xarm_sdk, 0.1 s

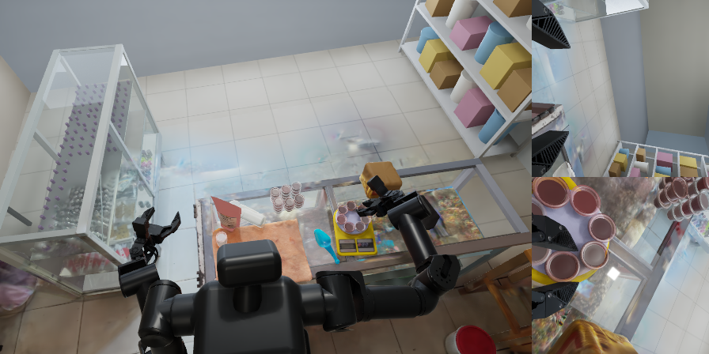R 462 -488 63, 39 31 -87, 63 -78 0, 43. L 480 337 138, 93 -26 -27, -27 -96 0, 103. Camera -176 -46 1328, 55 -2 -84, -6 -100 -1
right.set_servo_cartesian([462.3, -487.8, 62.8, 179.9, -30.0, 39.2])
right.set_gripper_position(358)
left.set_servo_cartesian([480.4, 336.9, 138.5, -179.5, -74.1, -16.0])
left.set_gripper_position(850)

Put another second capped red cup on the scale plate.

right.set_servo_cartesian([462.6, -487.0, 63.8, 179.9, -30.2, 39.2])
right.set_gripper_position(354)
